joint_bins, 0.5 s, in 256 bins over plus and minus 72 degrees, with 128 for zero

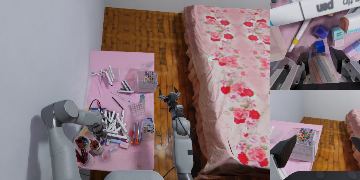R joints -57 80 32 97 7 -25 -10, 663 -217 283, 96 14 -26, 15 -99 1, 100. L joints -35 -72 136 -83 -146 32 0, 356 238 34, -28 -2 -96, -29 -95 10, 34. Camera 77 -4 1336, 47 0 -88, 1 -100 0

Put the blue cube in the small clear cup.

128 128 128 128 128 128 128 255 131 128 128 129 127 126 127 88
